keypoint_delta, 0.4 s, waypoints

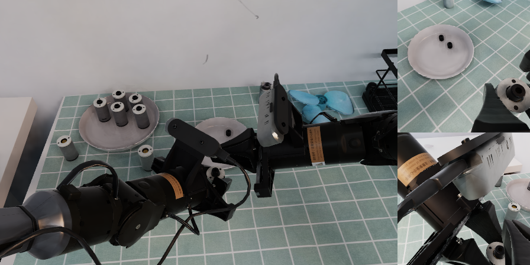R 11 395 315, -93 33 16, 17 1 98, 0. L 6 454 312, 50 62 60, 77 0 -64, 30. Camera 566, -4 74 67, 100 5 0

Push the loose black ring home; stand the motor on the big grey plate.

R499506500500500498500500498 L501496500493494512517495492
